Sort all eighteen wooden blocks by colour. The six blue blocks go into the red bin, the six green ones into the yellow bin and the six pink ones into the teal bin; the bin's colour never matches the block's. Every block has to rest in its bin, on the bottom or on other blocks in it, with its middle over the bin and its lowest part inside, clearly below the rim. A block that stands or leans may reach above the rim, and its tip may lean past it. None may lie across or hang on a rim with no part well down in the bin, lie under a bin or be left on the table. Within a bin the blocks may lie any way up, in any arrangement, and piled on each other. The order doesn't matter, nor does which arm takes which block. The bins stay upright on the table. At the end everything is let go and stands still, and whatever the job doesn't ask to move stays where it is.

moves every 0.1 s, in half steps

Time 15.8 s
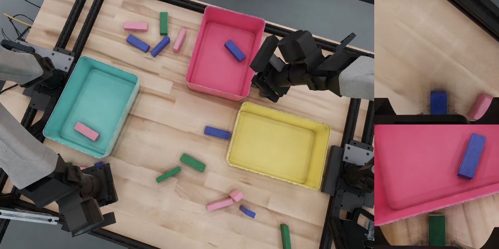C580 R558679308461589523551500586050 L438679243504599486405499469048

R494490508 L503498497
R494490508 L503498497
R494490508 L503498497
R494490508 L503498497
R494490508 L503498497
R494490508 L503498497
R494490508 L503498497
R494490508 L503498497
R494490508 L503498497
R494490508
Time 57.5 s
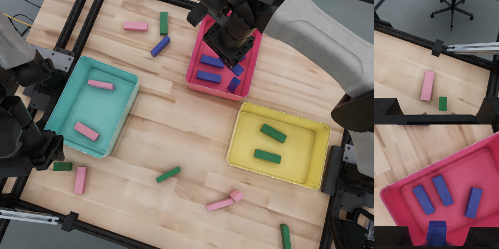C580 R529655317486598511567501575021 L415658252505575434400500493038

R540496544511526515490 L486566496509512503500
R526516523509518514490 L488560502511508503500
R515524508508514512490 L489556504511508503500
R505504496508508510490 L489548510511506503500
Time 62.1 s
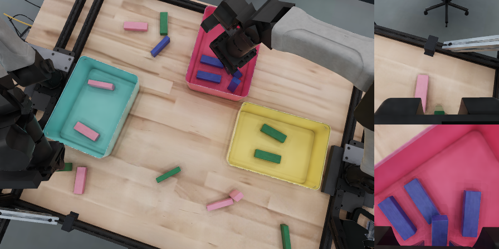C580 R532672321482597516575503567038 L414667247500576435400500499012

R466422507507492508500 L505488496496498499495
R469420502509488508500 L510478491493498498495
R478424490506484504500 L512468485491498497490
R487428473506478504507 L512442485488498496490
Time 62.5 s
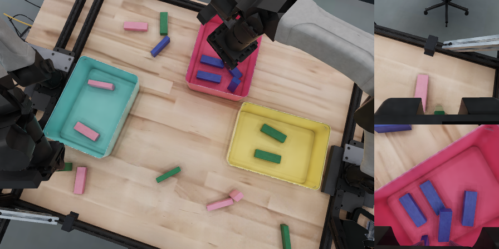C580 R530661319481597516571502570040 L414667248500577436400499499012

R496434455506472504507 L511418488487498494490
R499454460503476503500 L515416480485498492490
R509478451500474500500 L532402475483490493490
R517502444496474495500 L542400486488484496490
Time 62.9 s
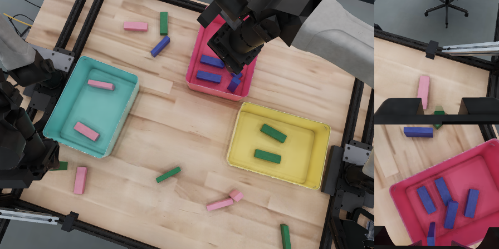C580 R530650313476595518563501578044 L414659248501577436400500498012

R520514445494476494500 L545406489490482495490
R515508436497470497500 L565410485490474495490
R516502427497466499500 L579422491493468498490
R521502417499460498500 L593432495496462499490
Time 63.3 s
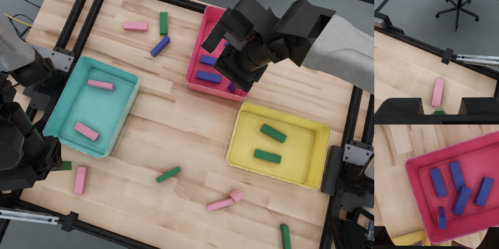C580 R534651302477596513552501586044 L423649248510576436401501486012

R521504415500458500500 L596442498496460499490
R525510416498456501500 L596448498495462497490
R527514417497456499500 L597450500495462497490
R527516417497456499500 L599454501495462497490
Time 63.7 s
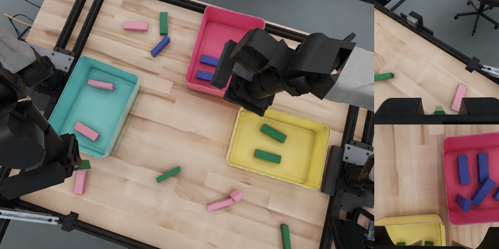C580 R539650287474596509533500595044 L437645249522577440406501467012

R525516416497454499500 L600458503493462498490
R525516416497452499500 L600462503493464498490
R526514418499452498500 L602464502493466498490
R523514423499452498500 L599466499493468498490
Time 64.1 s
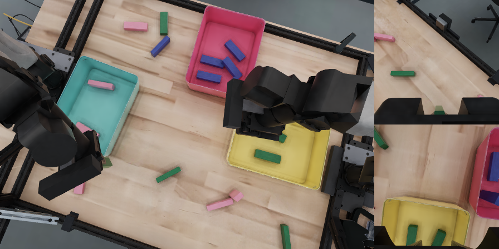C580 R544650273473596503509500600044 L452643250531578445413500451012

R520514432497458499500 L589466500492472496490
R516516446497464499500 L575468498494476496490
R510516467497476499500 L554470499494484496490
R508516472497478499500 L549470496494486494490
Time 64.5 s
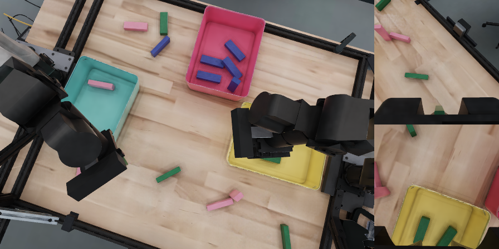C580 R547650265473596498493500600044 L460643251536578449418501443012

R506514473497480499500 L548470499492486494490
R507514470497480497500 L550470498492486494490
R506514473497482499500 L546472500492486496490
R507516477497484497500 L543472496494488496490
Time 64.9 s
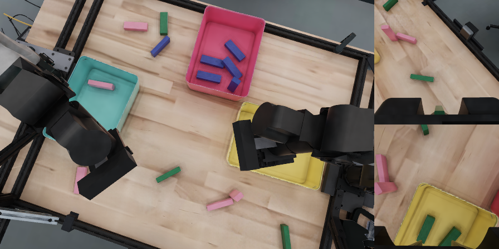C580 R548650261472596496485499599044 L464643251538578450420500440012

R508516479497484497500 L541472497494488496490
R504514480497484497500 L541470497494488496490
R506514479499484496500 L542472499494488496490
R505514484499488496500 L535472499494490496490
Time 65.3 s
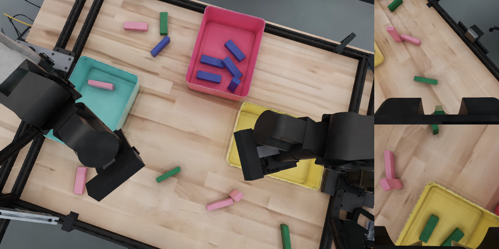C580 R549650259472596495479499598044 L467642251540578451422501437012

R504514488497492497500 L527474499494492496490
R503514495497496497500 L523474499494494496490
R503516495496496495500 L523474499494494496490
R503516495496496495500 L523474499494494496490
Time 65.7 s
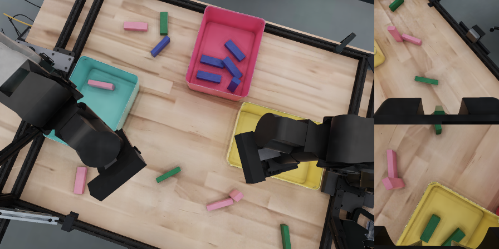C580 R549650258472596494478499597044 L468642251540578451422501437012

R503516495497496497500 L523474499494494496490
R501514497 L518478498494496496490
R499512498 L510488499
R497508499 L504496499
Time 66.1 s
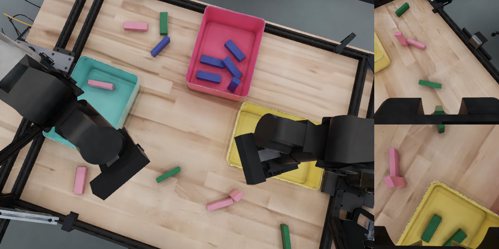C580 R549651258473596493476500597044 L470639251543576451424501435012

R500506500
R500506500
R500506500
R500506500
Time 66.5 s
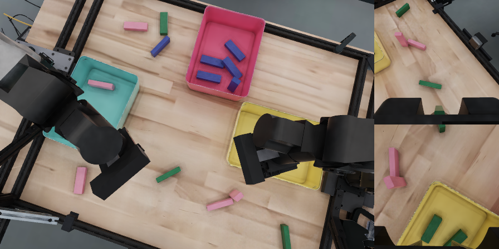C580 R549652258473596493476501597044 L471639251543576451424501435012

hold
hold
hold
R510502473502484499500 L530500503500492500490
R520502445502466499500 L561500505500484500490
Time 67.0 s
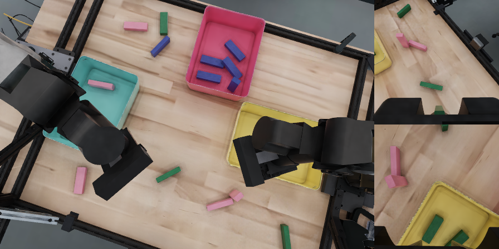C580 R550653255475597491472501596044 L473639250544575451425501434012

R526500426501454502500 L581500509500480500490
R528490425500450506500 L583502510501478502490
R527484430501448508500 L583500510500480500490
R527488430501448508500 L583500510500480500490
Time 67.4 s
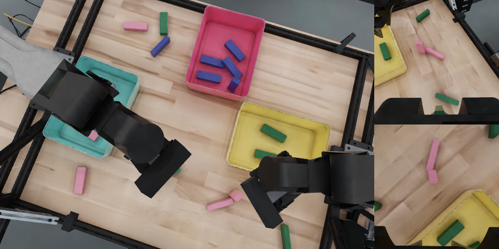C580 R554655243479597485447501585044 L488639251549575456433500426012

R528492432500448506500 L582502511501480502490
R528494432500448506500 L582504511501480502490
R526494432498448507500 L578506512501482504490
R527496434498448507500 L578508512503482503490
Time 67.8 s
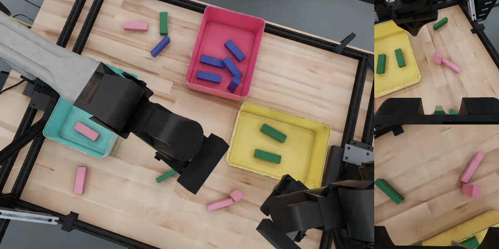C580 R558656231484596479424501566044 L504638253554575461441500419012

R525500435498448507500 L580506512503482503490
R523504436497446505500 L580506512503482501490
R522512434497448503500 L580506514501482502490
R520520434498448501500 L580508514501484504490
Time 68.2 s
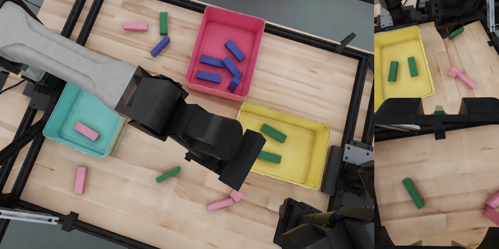C580 R562658219490596475409501541044 L518638254557575466449500414012

R523530436500448500500 L580510514501484504490
R524538437499448498500 L582512511501484502490
R523542442500450500500 L577524508501484502490
R519546443498452501500 L575536509501486502490
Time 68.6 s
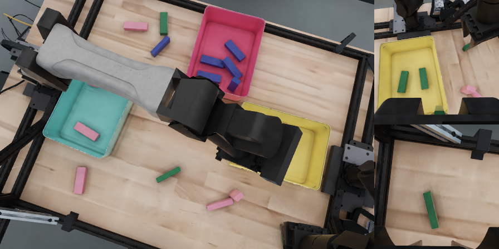C580 R566665208497596473401501514044 L533639255560574470456499410012

R515546457498462501500 L547566508503488501490
R511546471498472501500 L521588506503490501490
R508540480498480501500 L497598505503492508490
R506532485500486500500 L477588506504494513490
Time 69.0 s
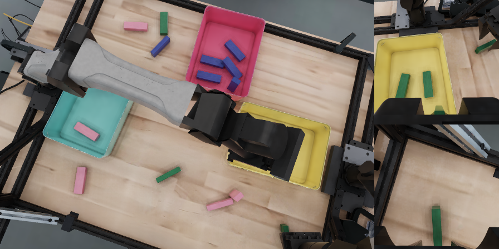C580 R567673203501596472400501499044 L540653256562574473461499408012

R505526490500490500500 L484554501502496506490
R502520493500492500500 L485540501
R500516494 L483536499504500505490
R497512492 L483530499504500507490
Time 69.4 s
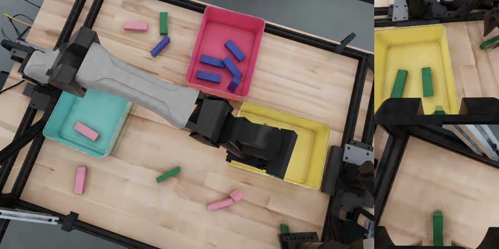C580 R567677202502596472400501495044 L540659256562574474462499407012

R495508491498496501500 L484526497504500505490
R497506492 L486530496504500505490
R498504494 L482536497504502507490
R498502494 L479544499506502511490
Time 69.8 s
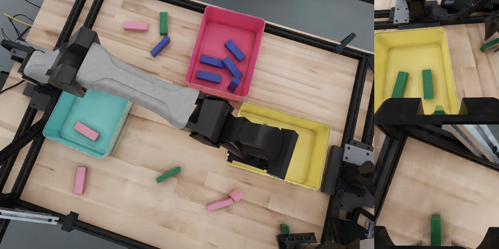C580 R567678201502596471400501494044 L541659256563573474463499407012

R498502494499498503500 L477550499506502513490
R496502495 L479552499506502513490
L479550499506502513490
L479548499506502511490
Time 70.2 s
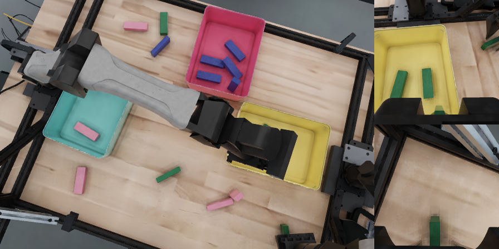C580 R566678201502596471400500494044 L541660256563574474463499407012

L479542499506502511490
L479540499506502511490
L479538499506502511490
L479538499505502509490
L481538500505502509490
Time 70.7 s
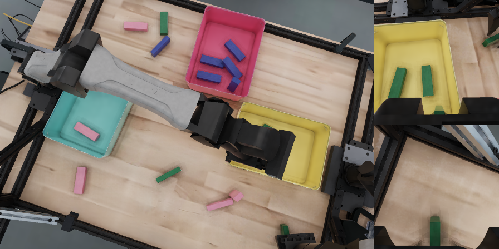C580 R566678200502596471400500494044 L539663256561575475463499407012

L486526502504500507490
L496508499
hold
hold
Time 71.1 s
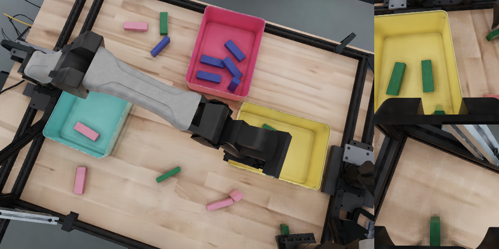C580 R566678200502596471400500493044 L538665257559577476463500407012

L499498496
L497498497
L499498496
L499498496
L499498496
L499498496
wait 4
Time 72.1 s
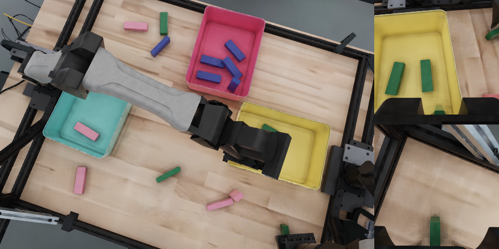C580 R566678200502596471400500493044 L538665256559577476463500407012

R500498500500500500468 L505468503496500495517
R500498500500500500468 L508440504494500489517
R500498500500500500477 L489428510495500491515
L470418518496498493500
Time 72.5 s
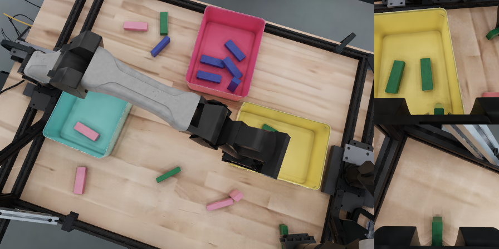C580 R566678200502596471400500493012 L536665257558578477463500407029

R487484494495502504500 L456402531496496493504
R477472489492502509500 L452392541494492494500
R478446497491504511489 L450400554492484496513
R479420507491508511490 L449416563493480498510
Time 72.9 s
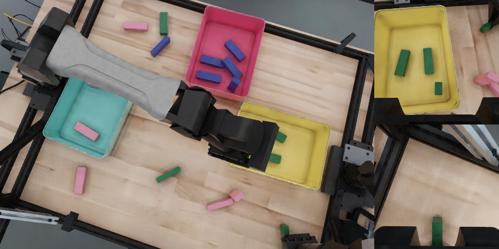C580 R567676201502596471400500493012 L527656261557579477465499406040

R477402520491512511490 L456440571494478502507
R471400526490516514490 L464454575494476502500
R474410530491516511490 L472460568496476499500
R480420540492518509490 L467462572496474501500
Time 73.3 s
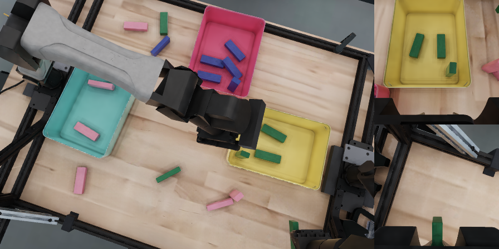C580 R567663207498595469400498500012 L519655271554582483474497403043

R483424550494520508490 L460462576494472502500
R482442533494516508490 L474460561495478497500
R485446537493518511490 L475460565495476497500
R490450552496524508490 L468464569496474499500
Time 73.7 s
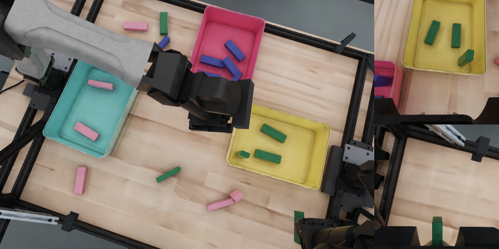C580 R568657215494595470401497510012 L513655279552585488484496401043

R502458571497532503490 L457468581494470502500
R505468574497534503490 L455466588494466500500
R509480577499538503490 L455466588496466499500
R514490582500540500490 L454466585496466499500
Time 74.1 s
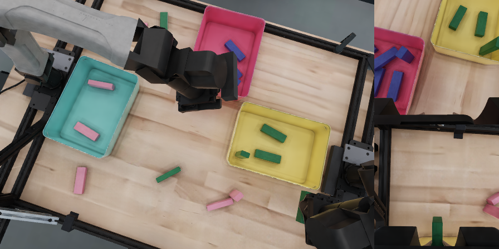C580 R569652228487595471405496530012 L505655292548588496499495400043

R520500586499544498490 L455470582496464499500
R522504587499546496490 L454472585496462501500
R521514584499548498490 L454476585496462501500
R518524580497548499490 L454478585496462499500
